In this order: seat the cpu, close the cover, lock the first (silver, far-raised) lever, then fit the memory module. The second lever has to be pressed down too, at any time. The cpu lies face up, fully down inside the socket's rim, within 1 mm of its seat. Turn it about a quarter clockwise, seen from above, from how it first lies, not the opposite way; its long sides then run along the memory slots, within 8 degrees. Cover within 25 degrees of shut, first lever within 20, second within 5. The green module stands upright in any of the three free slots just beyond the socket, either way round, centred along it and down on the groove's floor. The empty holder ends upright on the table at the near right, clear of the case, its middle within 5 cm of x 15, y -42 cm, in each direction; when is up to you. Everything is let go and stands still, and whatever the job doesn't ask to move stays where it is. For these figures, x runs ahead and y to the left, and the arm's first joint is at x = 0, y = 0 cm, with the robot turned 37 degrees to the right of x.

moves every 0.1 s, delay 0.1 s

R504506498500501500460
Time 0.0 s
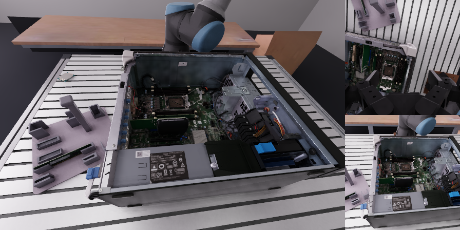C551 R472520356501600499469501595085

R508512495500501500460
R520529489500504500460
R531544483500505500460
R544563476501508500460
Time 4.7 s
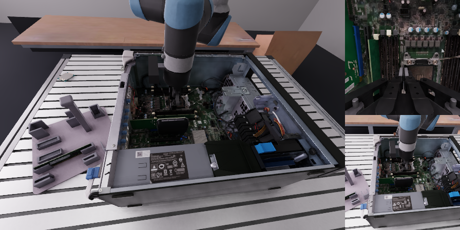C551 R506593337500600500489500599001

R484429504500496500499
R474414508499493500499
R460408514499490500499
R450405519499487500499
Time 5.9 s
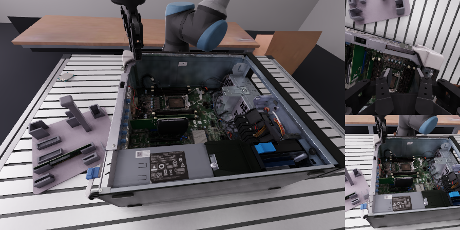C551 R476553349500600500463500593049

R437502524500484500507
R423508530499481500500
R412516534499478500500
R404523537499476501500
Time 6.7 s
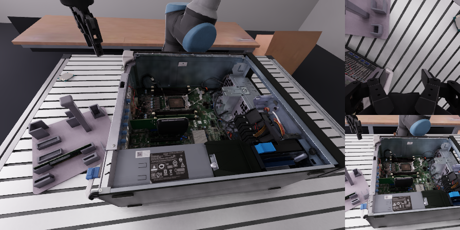C551 R439560363501600500435500576062

R399538541500475501500
R398539541500474500500
R399539540500475500500
R400539540500475500500
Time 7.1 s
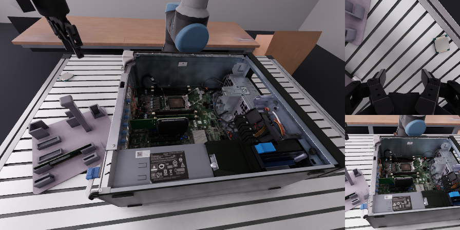C551 R416569372500600500420500560062

R413542535500478501500
R426546530500482501500
R447543522500487501500
R465538514500492501500
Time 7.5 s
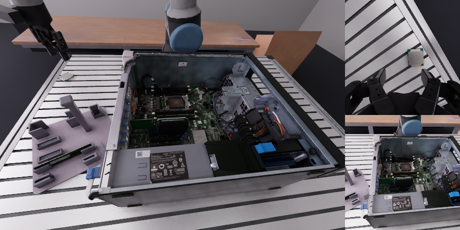C551 R395579380501600500410500544062

R479527508500495500500
R488517505
R493509503
R495503502
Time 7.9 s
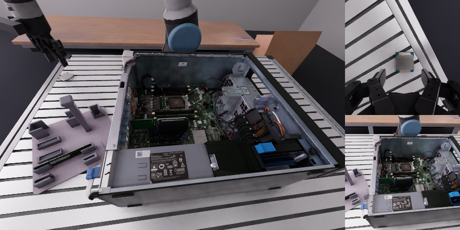C551 R389587383501600500408501539062

R496501501
R496499501
R497499500
R498499500
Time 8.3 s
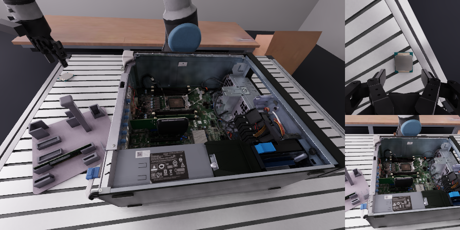C551 R388588383501600500408501539062

hold
hold
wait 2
R501506500500500500492
R501512500500500500492
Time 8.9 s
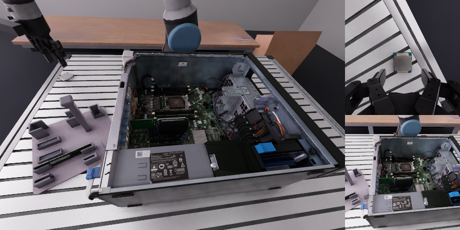C551 R388588383500600500408500539062

R502526500500499500492
R503538500
R504540500
R504538500
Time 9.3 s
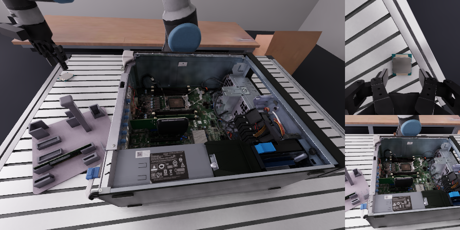C551 R388592383500600500408500539054

R504530500
R504524500
R503517500
R503512500
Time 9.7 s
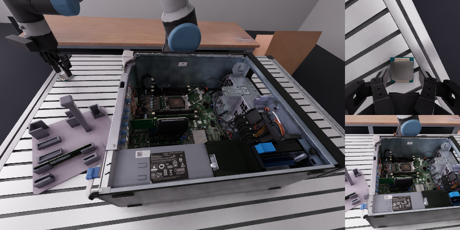C551 R388600383500600500408500538054

R503508500
R503505500
R503503500500499500479
R503503500500499500479
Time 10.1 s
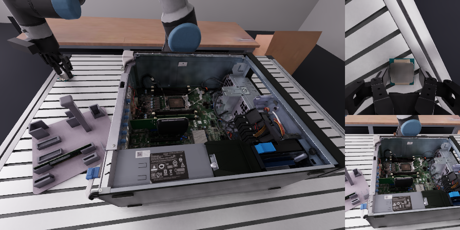C551 R388601383500600500408500538054

R503502500500499500479
R502501499500500500480
R502500500500500499492
R503497500500500499492
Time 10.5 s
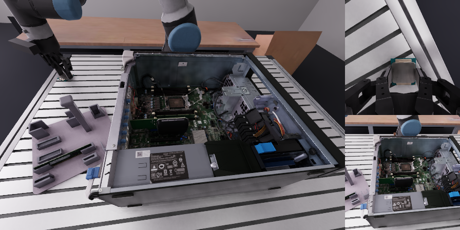C551 R388602383500600500407500538041

R503497500500500499492
R503497500
R502497500
R501497499
R501497499
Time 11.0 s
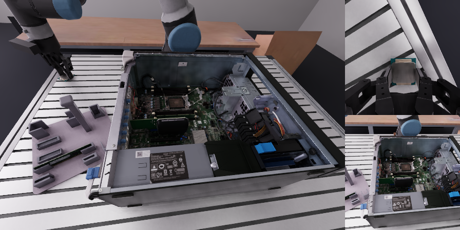C551 R389602383500600500407500538041

R500498499
R499498499
hold
hold
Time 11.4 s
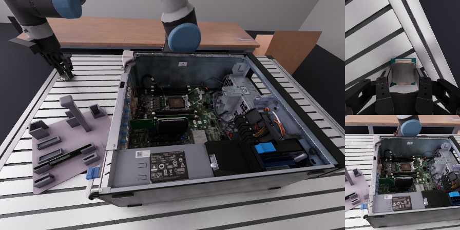C551 R389601383501600500407501538041

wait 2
R499493500
R499486500
R507468498500502501490
R515452495500504501490
R531436490500508500490
R546424486500512500490
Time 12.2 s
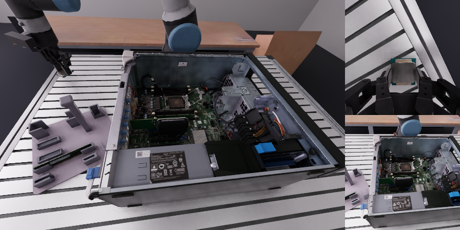C551 R390595383500600500408500539041

R558418483500515500490
R565414481500517500490
R572415480500518500490
R576417479500519500490
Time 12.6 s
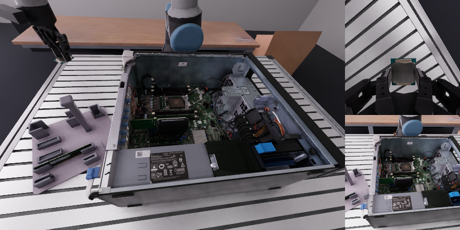C551 R402575378500600500413500549041

R583424477500520499490
R589431475500522499490
R596444473500524499490
R601455471500525500490
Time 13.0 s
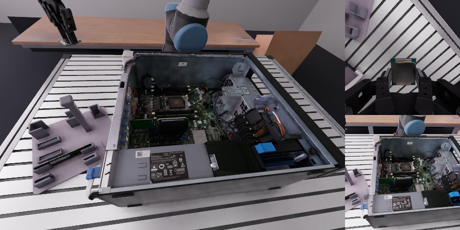C551 R421556373500600500422500563041

R606470470500526500490
R609482469500527500490
R611491469500528499490
R612497469500528499490
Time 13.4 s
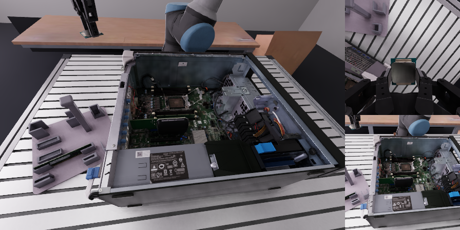C551 R445546365499600500438500578041

R612500469500529499490
R612501469501529499490
R612502469501529500490
R612502469501528500490
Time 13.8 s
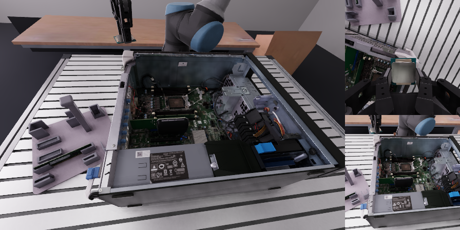C551 R472545356500600500458500591041

R606510471501527500490
R600518473500525500490
R579540479500520500490
R561561484500515500490
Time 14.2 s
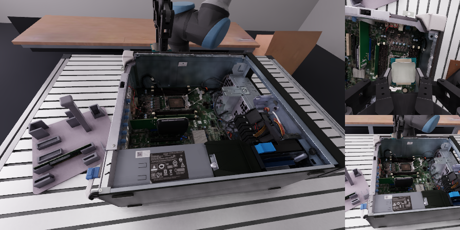C551 R497547348499600500479500598041

R539582491501510499490
R523596496501506499490
R513599499501503499490
R507598501
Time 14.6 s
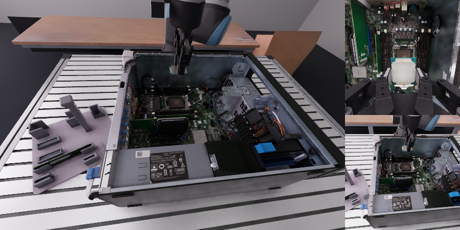C551 R508564345500600500489500599041

R504585503
R502572503
R502556504
R501543503
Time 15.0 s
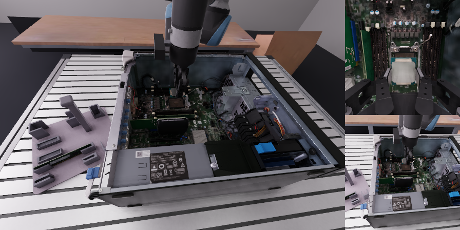C551 R509584345500600500490500599041

R501529503
R501519503
R501511502
R501507502
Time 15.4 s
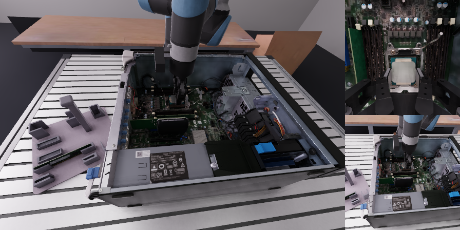C551 R510592345500600500490500599041

R500505502
R500504502
R500503502
R500502502
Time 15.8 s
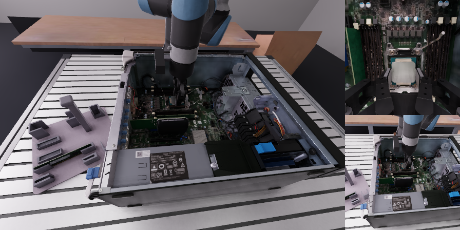C551 R510593345500600500490500599041

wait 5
R500501499
R501503498
R501505498
R501506499
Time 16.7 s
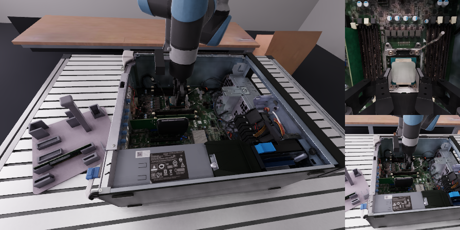C551 R510594345500600500490500600041

R501505499
R501503500
hold
hold
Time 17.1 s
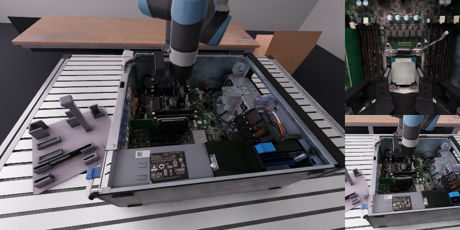C551 R510595345500600500490500600041

hold
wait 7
R500500500500500499514
R500500500500500499506
R500500500500500499506
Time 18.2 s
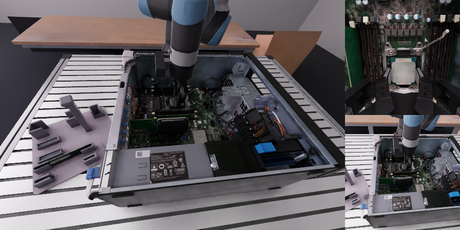C551 R510595345500600500490500599041

R500500500500500499506
hold
hold
hold
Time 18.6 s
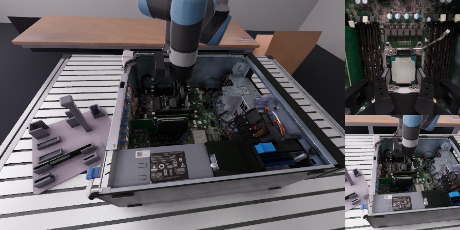C551 R510595345501600500490500599047

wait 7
R500495500
R500489500
R502479500
R503470500
R504468500
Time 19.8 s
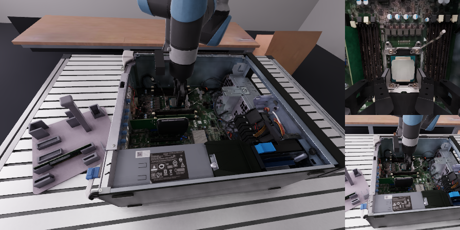C551 R510593345501600500490500599047

R504469500
R503477500
R502485500
R501491499
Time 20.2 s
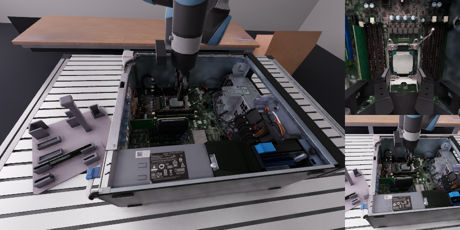C551 R511586346501600500490500600047

R501496499
R500498499
hold
hold
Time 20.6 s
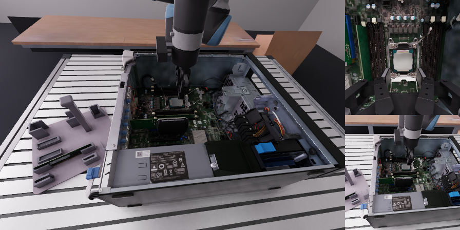C551 R511584345501600500490500599047

hold
hold
R504496501500500500460
R508491501500500500460
R522480504500500500460
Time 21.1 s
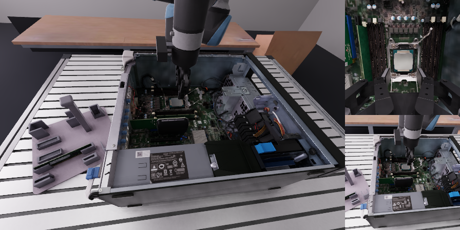C551 R512584345501600500490500599047

R534470505500500501460
R552472507500500501469
R565477509500500501482
R569488509500500500493
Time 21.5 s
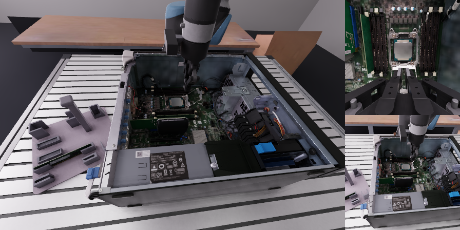C551 R519578346501600500490500599006

R568497509500500500494
R553511507
R538523506
R522531503
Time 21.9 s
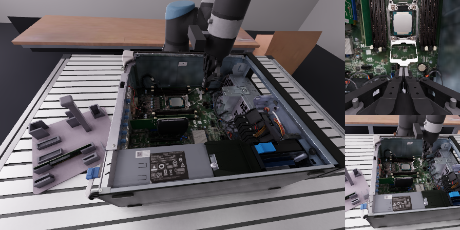C551 R534577348500600500490500599001

R510536503
R495527501
R483516501
R473499500
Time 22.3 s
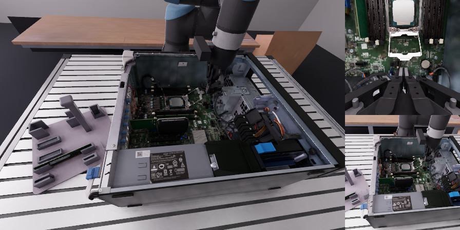C551 R537584348500600500490500599001

R467485499
R462478498
R459474498
R456479497
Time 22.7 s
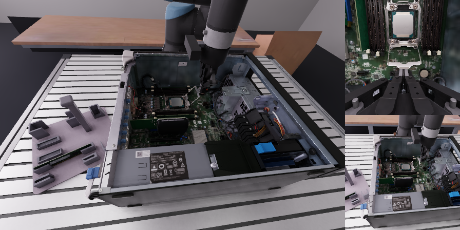C551 R530582347500600500490500599001

R453484496
R452495496
R452505496
R455515496
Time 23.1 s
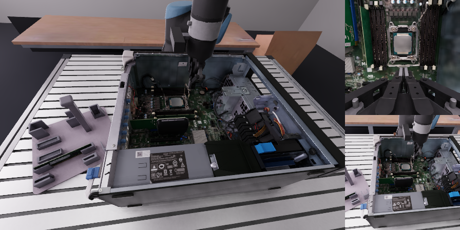C551 R519578346501600500490500599001

R457524496
R465531498
R471536499
R479534500
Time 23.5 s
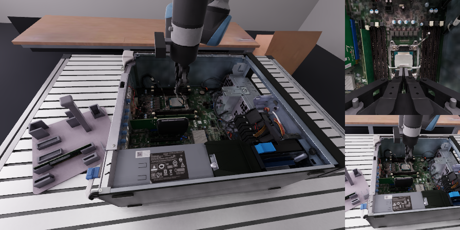C551 R509582345500600500490500599001

R486531501
R491526502
R495522502
R498516502
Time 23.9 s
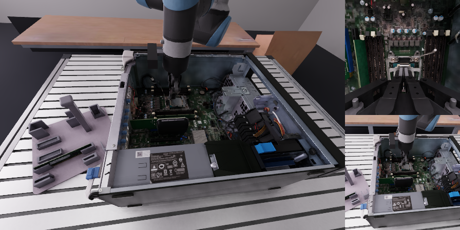C551 R505590344500600500490500599001

R499511502
R500507503
R500504503
R501503503
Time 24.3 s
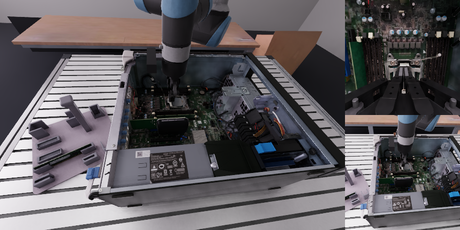C551 R504592344500600500490500599001

R501503503
R501502502
R500502502
hold
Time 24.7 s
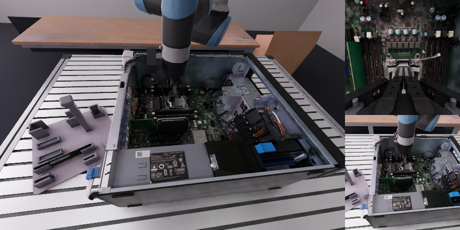C551 R504593345501600500490500599001

hold
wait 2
R498492499
R495486498
R481476497507500501499
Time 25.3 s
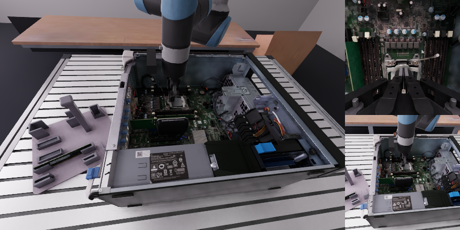C551 R504593345501600500490500599001

R468468495513500502499
R454465493521500502499
R444463492527499503499
R449469500525499503499
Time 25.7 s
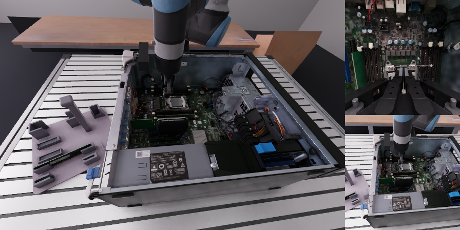C551 R498587345500600510490490599001

R456475509522499502499
R471482519515500502499
R484488526509500501499
R504490523504500501499
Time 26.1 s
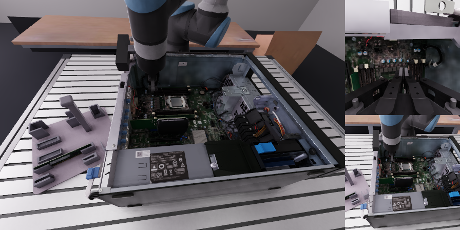C551 R487581346498596528490472595001

R520491518
R533492513
R542494510
R546500508
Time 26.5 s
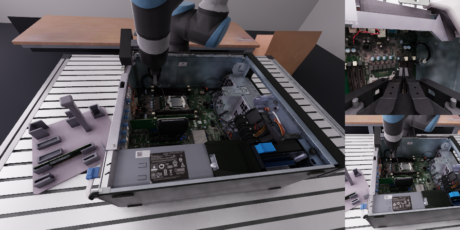C551 R490579351498595531490469595001

R548505507
R546513506
R544519505
R538525504
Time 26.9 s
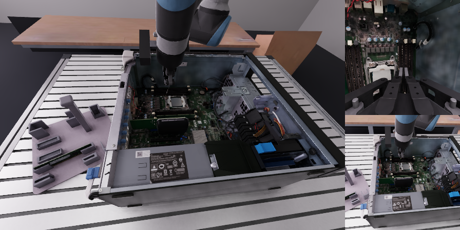C551 R501580353497595531490469595001

R533530503
R525529503
R519527502
R513523502
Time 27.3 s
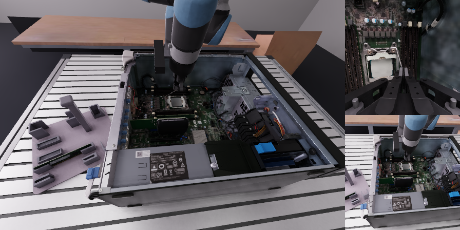C551 R509587354497595531490469595001

R509519501
R506513501
R504509500
R503505500
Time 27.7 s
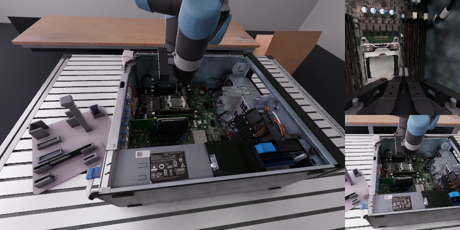C551 R511592354497595531490469595001

R502502500
R502501500
hold
hold
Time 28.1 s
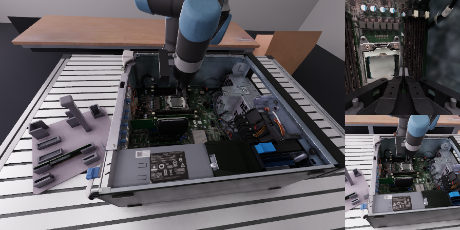C551 R512592354497595531490469595001

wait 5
R499494497
R498488495
R496470488498500499499
R493454481495500499499
R487436472483500498499
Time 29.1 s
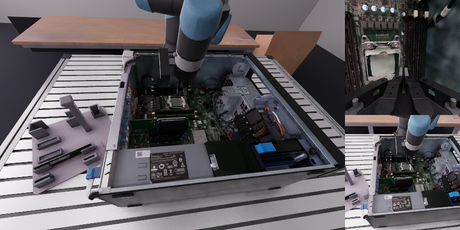C551 R512590353498595531490469595001

R480422466472500497499
R465418463471497497499
R451416462473494497499
R438421464481491498499
